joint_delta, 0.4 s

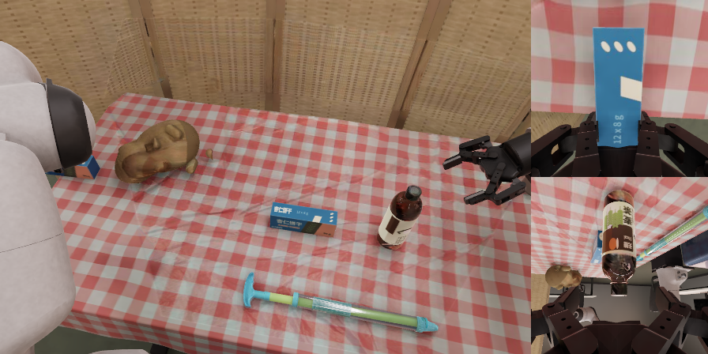R joints -51 38 35 -95 25 87 2, 537 -293 209, -30 81 -50, -94 -34 1, 85. L joints 24 47 17 -88 -17 132 89, 555 685 37, 0 0 -100, -100 -7 0, 34. Camera -2 9 811, 62 11 -78, 19 -98 0

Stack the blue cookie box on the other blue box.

R500500500500500500500501 L475393515460539437470499
